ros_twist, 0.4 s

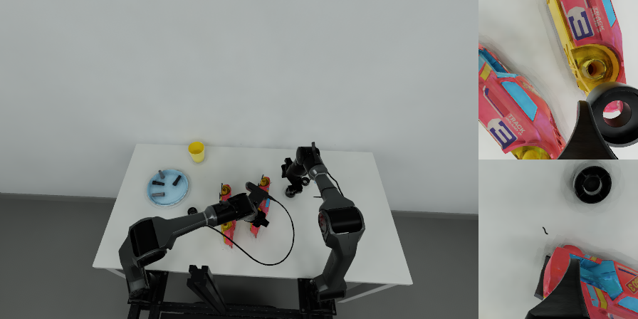R 377 -204 134, 5 14 -99, -96 -26 -8, 63. L 227 -65 156, 28 -17 -94, -53 -85 -1, 46. Camera -134 -39 1023, 57 3 -82, 5 -100 -1

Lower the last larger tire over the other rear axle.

right_twist: {linear: {x: 0.026, y: -0.036, z: -0.075}, angular: {x: -0.24, y: 0.08, z: -0.10}}
right_gripper: {position: 0.064}
left_twist: {linear: {x: -0.002, y: 0.000, z: 0.000}, angular: {x: 0.00, y: 0.00, z: 0.00}}
left_gripper: {position: 0.035}
